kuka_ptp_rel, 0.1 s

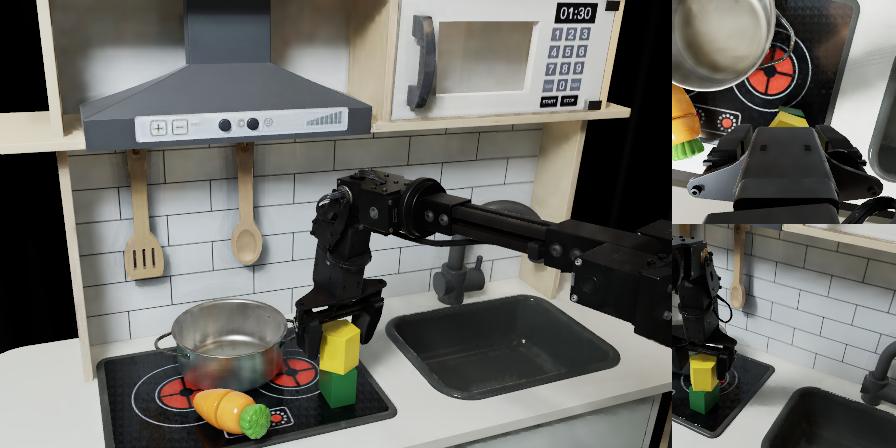R joints 13 4 2 -1 74 6, 330 77 75, 17 2 -99, 13 -99 0, 51. Camera -184 344 425, 83 -42 -37, -44 -90 4

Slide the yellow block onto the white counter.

PTP_REL {A1 -0.06, A2 -0.14, A3 -0.64, A4 0.31, A5 0.73, A6 -0.68}
GRIP(51.6)
